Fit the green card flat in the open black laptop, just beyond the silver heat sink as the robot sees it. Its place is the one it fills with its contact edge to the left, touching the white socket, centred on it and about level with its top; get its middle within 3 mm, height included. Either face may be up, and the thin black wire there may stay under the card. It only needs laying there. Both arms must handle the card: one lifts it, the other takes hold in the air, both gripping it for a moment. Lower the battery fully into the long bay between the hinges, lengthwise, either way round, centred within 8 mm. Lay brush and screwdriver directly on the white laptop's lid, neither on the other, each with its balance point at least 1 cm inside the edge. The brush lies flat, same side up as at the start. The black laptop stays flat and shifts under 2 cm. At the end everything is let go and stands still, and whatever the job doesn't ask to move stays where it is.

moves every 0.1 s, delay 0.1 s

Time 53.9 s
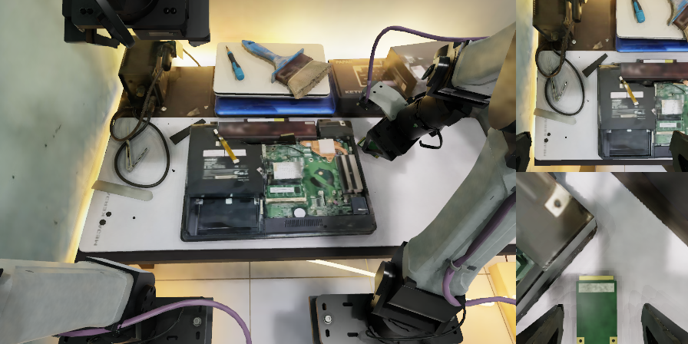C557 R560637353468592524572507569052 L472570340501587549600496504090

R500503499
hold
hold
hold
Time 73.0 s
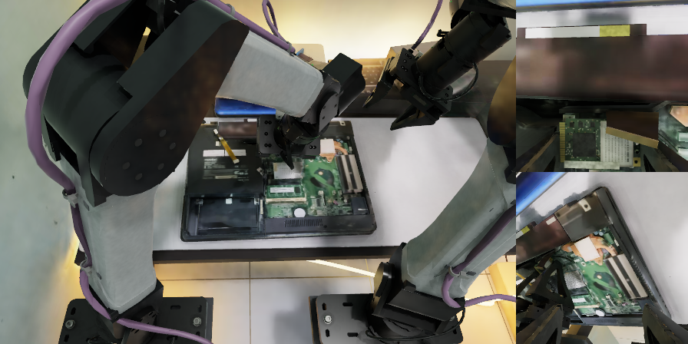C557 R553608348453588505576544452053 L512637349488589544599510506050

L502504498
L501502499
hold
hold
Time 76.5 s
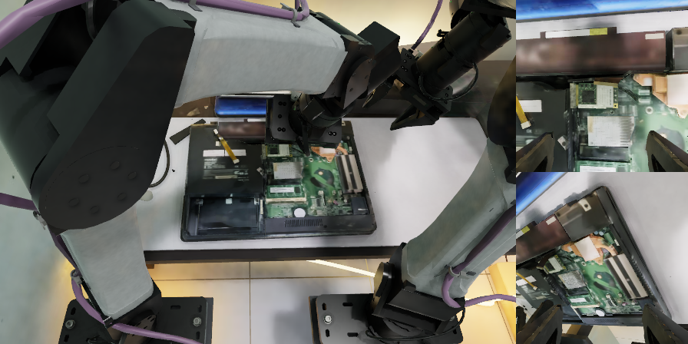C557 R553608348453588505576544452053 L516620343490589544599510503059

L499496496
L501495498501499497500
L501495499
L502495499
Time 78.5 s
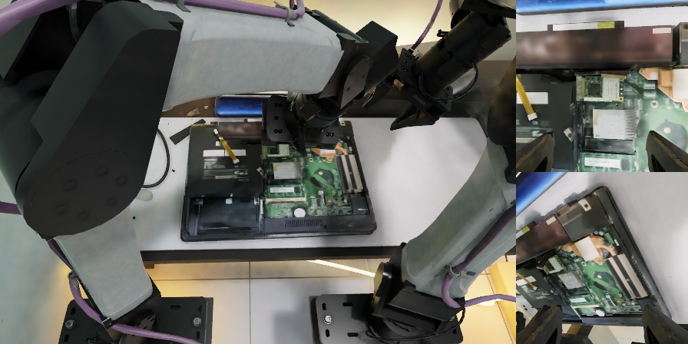C557 R553608348453588505576544452053 L515619342490590543599509505059

hold
hold
hold
hold
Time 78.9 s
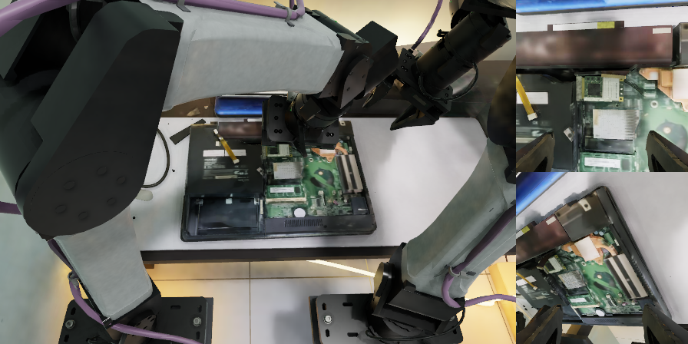C557 R553608348453588505576544452053 L515619342490590543599509505059

hold
hold
hold
hold
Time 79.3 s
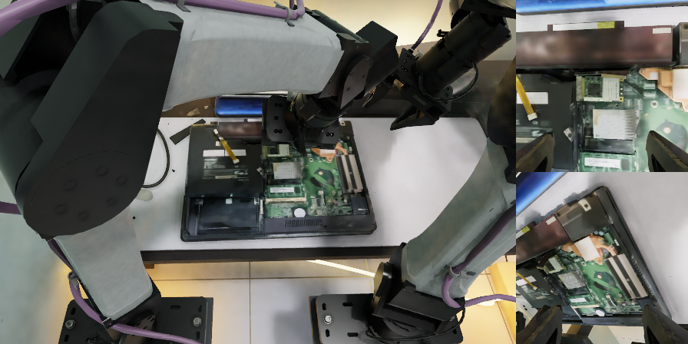C557 R553608348453588505576544452053 L515619342490590543599509505059

done
